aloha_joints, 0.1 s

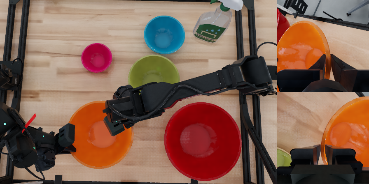R joints 15 121 104 -55 -5 75, -138 0 121, -17 28 -95, -48 81 33, 10. L joints -50 81 43 -10 -20 28, -242 183 119, -27 -65 -71, -42 74 -52, 9. Camera -193 -28 929, 18 0 -98, 2 -100 1
[-0.875, 1.420, 0.756, -0.176, -0.343, 0.480, 0.11, 0.254, 2.106, 1.811, -0.959, -0.087, 1.308, 0.12]

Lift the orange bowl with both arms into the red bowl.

[-0.793, 1.416, 0.926, -0.305, -0.286, 0.577, 0.00, 0.283, 1.974, 1.786, -1.078, -0.069, 1.359, 0.00]
